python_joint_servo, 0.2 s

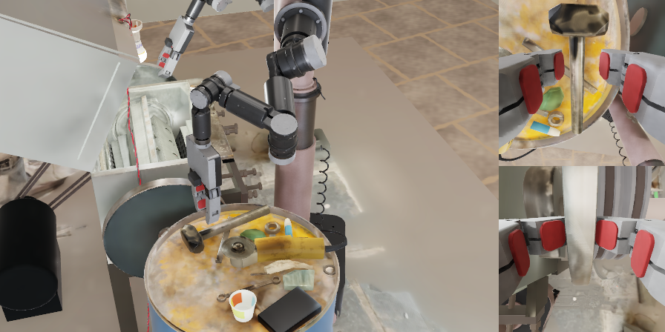R joints -56 69 -147 85 24 -62 -150, 613 -306 51, 48 18 -86, 35 -94 0, 15. L joints -62 -20 61 -126 -76 99 -63, 240 605 99, 0 -1 -100, 58 -82 1, 55. Torso joints 207. Base. Head 14 58. Camera -67 1996 1378, 10 -79 -61, -99 -12 0
right.servo_j([-0.973, 1.197, -2.565, 1.481, 0.424, -1.079, -2.623])
right.gripper.move(0.015)
left.servo_j([-1.080, -0.345, 1.071, -2.201, -1.324, 1.729, -1.098])
left.gripper.move(0.055)
torso.move(0.207)
base.move(0.000, 0.000, 0.000)
head.move(0.245, 1.012)

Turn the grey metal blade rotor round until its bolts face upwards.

right.servo_j([-0.922, 1.234, -2.567, 1.414, 0.458, -1.085, -2.648])
head.move(0.244, 1.014)
